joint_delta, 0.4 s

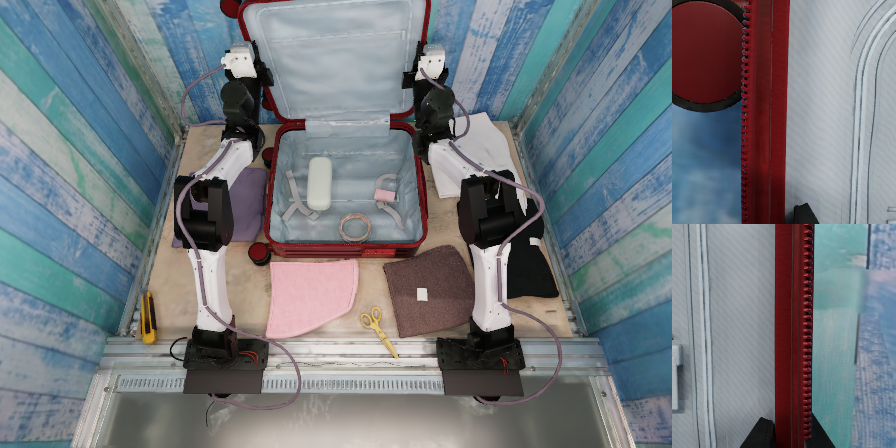R joints 15 129 104 51 11 -9, 637 -171 388, 90 4 43, 1 -100 7, 10. L joints -8 125 102 46 -4 -3, 642 235 393, 92 -4 39, -8 -99 7, 10. Camera -170 18 947, 50 2 -87, 0 -100 -2

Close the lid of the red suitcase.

R504512439575516478490 L499503423581490513490
